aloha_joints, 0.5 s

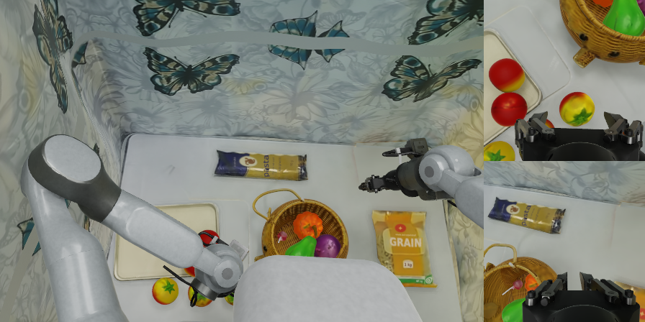R joints 70 28 -125 103 124 -40 6, 484 -282 217, 24 29 -93, 29 -93 -21, 22. L joints -36 -65 104 -129 -143 5 -54, 235 45 121, 12 -11 -99, -51 -86 4, 89. Camera 18 34 1287, 44 1 -90, 5 -100 2
[-0.629, -1.140, 1.813, -2.259, -2.489, 0.093, -0.946, 0.99, 1.227, 0.485, -2.180, 1.799, 2.162, -0.699, 0.098, 0.24]

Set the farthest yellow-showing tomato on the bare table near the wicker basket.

[-0.823, -0.861, 1.842, -2.103, -2.396, 0.511, -0.726, 1.00, 1.227, 0.485, -2.180, 1.799, 2.162, -0.699, 0.098, 0.24]
